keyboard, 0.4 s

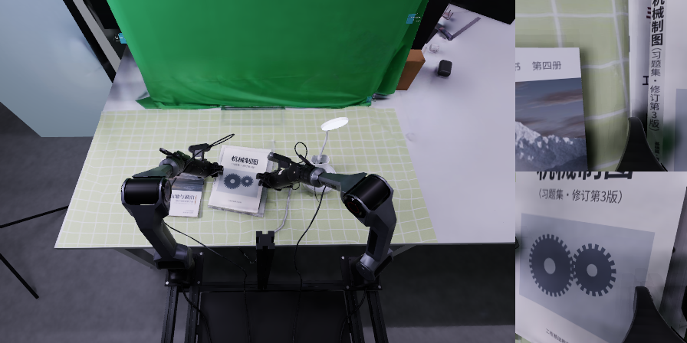R 25 945 466, -49 84 24, 86 51 -3, 28. L -165 943 515, 42 86 31, 91 -40 -13, 37. Camera 983, 0 88 48, 100 0 0

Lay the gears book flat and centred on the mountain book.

R> a3 f4 e1 x1 L> d3 f3 w2 e1
